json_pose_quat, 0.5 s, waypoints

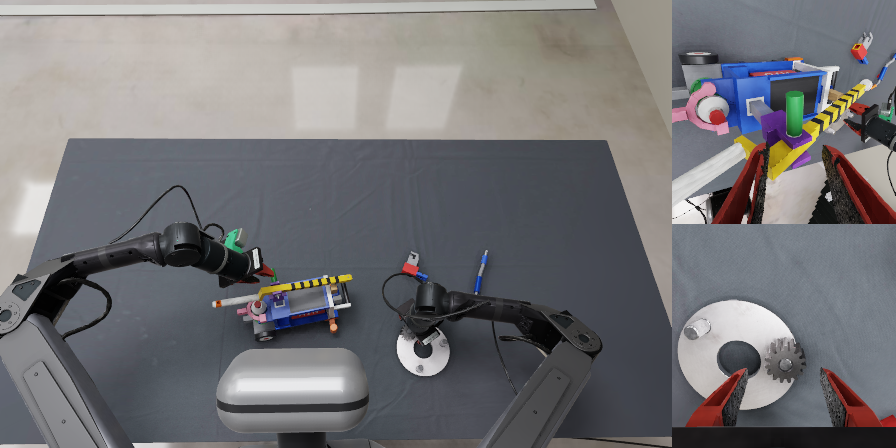R 334 -247 60, 0 0 -100, 84 54 0, 66. L 408 104 260, 4 -51 -86, 18 -84 51, 35. Camera 65 -30 1208, 45 -3 -89, -3 -100 2
{"right": {"position": [0.334, -0.247, 0.060], "rotation": [0.001, -0.480, -0.877, 0.001], "gripper": 0.066}, "left": {"position": [0.408, 0.104, 0.260], "rotation": [0.268, 0.959, 0.093, -0.007], "gripper": 0.035}}

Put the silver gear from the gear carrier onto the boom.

{"right": {"position": [0.335, -0.245, 0.027], "rotation": [0.001, -0.484, -0.875, 0.001]}, "left": {"gripper": 0.036}}
